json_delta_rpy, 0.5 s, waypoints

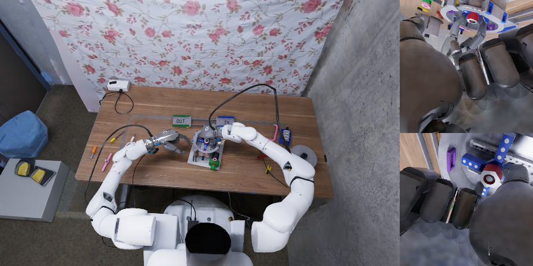R 554 -12 87, 20 -16 -97, -63 -78 0, 38, tips -61 -140 230, -58 -188 232, -21 -142 134, -1 -145 130, 17 -145 120. L 468 102 157, -15 -66 -74, 90 -40 17, 46, tips -81 140 217, -80 198 217, -35 150 115, -15 151 116, 7 157 113. Camera -93 26 1264, 51 0 -86, 5 -100 2

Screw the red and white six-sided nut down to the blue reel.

{"right": {"position": {"x": 3.9, "y": -1.0, "z": 1.6}, "rotation": {"roll": -0.5, "pitch": -0.6, "yaw": 21.1}, "grip": 0.44, "thumb": {"thumb_x": 0.4, "thumb_y": -0.8, "thumb_z": -0.1}, "ring": {"ring_x": 0.0, "ring_y": -0.1, "ring_z": -0.1}}, "left": {"position": {"x": 0.2, "y": 0.0, "z": -0.1}, "grip": 0.50, "thumb": {"thumb_x": 0.0, "thumb_y": 0.3, "thumb_z": 0.0}, "index": {"index_x": 0.1, "index_y": -0.4, "index_z": 0.0}}}
